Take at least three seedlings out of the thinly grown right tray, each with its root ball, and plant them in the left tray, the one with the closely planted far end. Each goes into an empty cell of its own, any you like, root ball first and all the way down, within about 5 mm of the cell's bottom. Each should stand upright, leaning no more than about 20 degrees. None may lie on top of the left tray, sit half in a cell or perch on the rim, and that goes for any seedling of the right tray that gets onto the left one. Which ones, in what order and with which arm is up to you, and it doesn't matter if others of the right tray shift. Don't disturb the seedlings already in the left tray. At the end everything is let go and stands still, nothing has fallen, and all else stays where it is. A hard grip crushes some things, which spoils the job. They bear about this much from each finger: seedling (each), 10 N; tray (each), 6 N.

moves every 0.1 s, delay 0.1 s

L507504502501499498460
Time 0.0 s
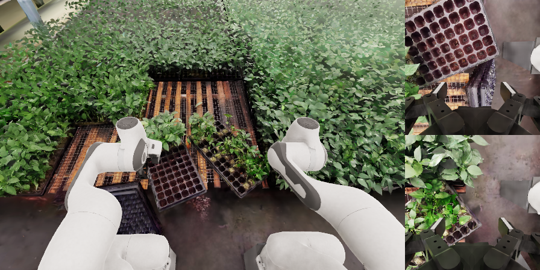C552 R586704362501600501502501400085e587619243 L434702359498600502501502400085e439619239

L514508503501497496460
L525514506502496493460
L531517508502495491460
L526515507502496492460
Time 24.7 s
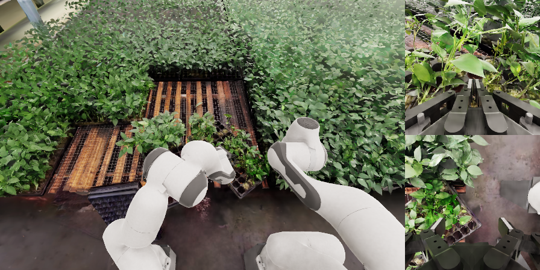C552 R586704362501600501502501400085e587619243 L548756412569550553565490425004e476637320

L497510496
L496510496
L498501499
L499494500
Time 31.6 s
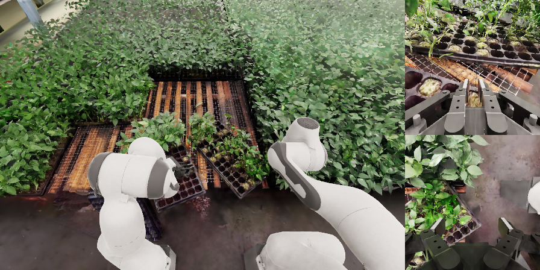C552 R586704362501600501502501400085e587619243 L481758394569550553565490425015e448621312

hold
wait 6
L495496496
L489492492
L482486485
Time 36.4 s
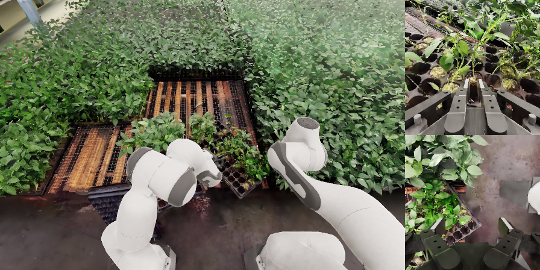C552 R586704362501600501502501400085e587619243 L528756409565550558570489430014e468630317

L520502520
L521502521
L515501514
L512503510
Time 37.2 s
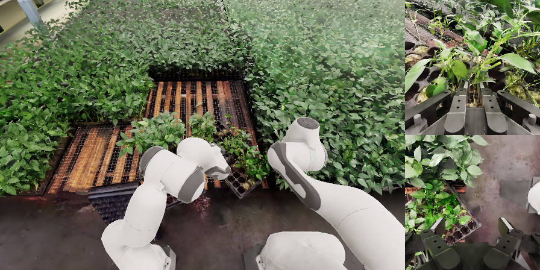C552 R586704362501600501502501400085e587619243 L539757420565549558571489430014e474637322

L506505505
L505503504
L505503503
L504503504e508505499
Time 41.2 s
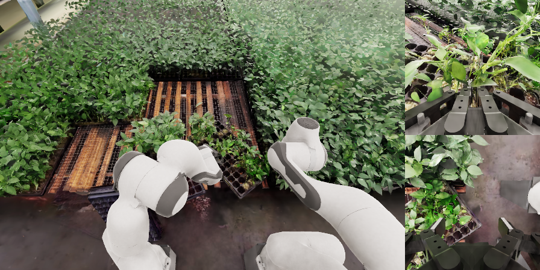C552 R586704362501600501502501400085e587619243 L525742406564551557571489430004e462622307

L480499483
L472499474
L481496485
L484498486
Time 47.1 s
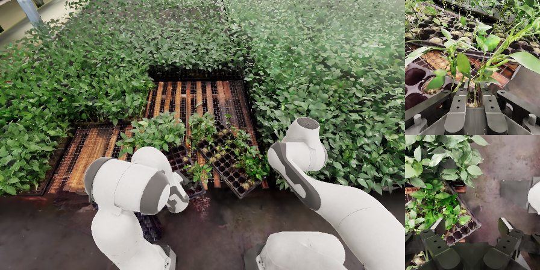C552 R586704362501600501502501400085e587619243 L490759376564550558571489430014e449617303

L481485484
L477481480
L479482481497500503526
L482484484495500506526
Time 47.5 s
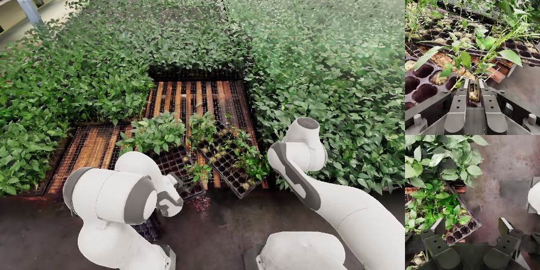C552 R586704362501600501502501400085e587619243 L483754370564551558571489430016e441614294

L485483486491500511523
L484482484489500513514
L485483484489500512506
L487485487490500510500
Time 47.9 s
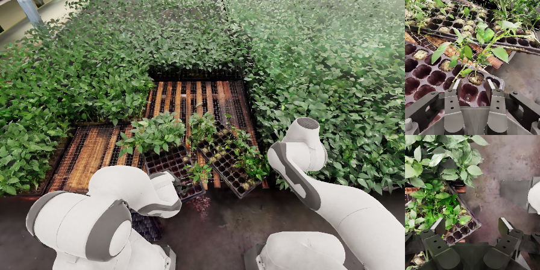C552 R586704362501600501502501400085e587619243 L475747364555567550573491432040e431611277

L491492488492501508500
L495493492495500505500
L497497495
L498500497
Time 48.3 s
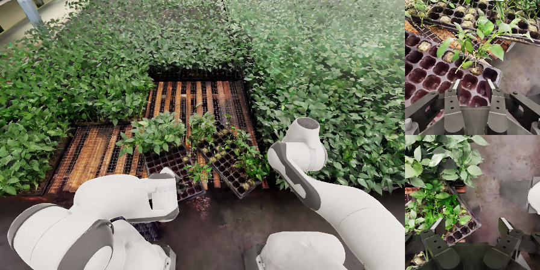C552 R586704362501600501502501400085e587619243 L472743361548576544574492433040e425612270

hold
hold
hold
hold
hold
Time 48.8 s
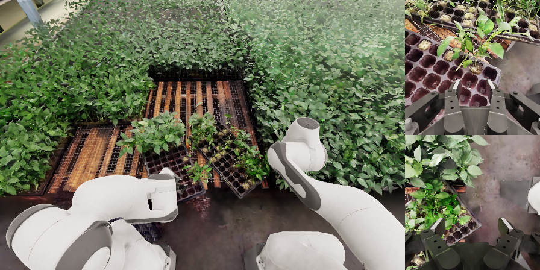C552 R586704362501600501502501400085e587619243 L472743360548576543574492433040e425612269

hold
hold
hold
hold
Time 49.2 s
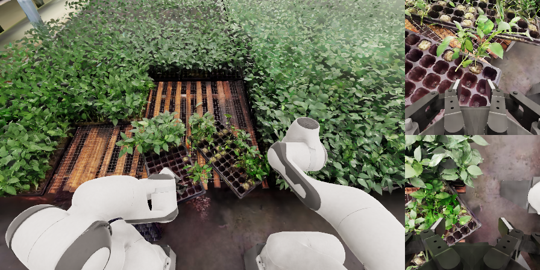C552 R586704362501600501502501400085e587619243 L472743360548576543574492433040e424612269

hold
hold
hold
hold
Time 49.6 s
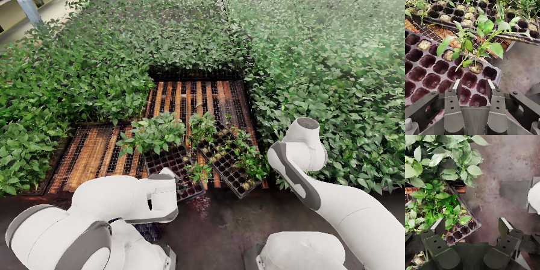C552 R586704362501600501502501400085e587619243 L472743360548576543574492433040e424612269

hold
hold
hold
hold
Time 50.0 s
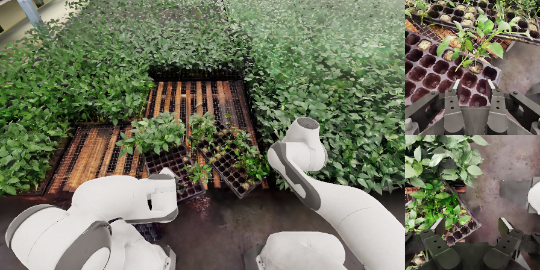C552 R586704362501600501502501400085e587619243 L472743360548576543574492433040e424612269

done
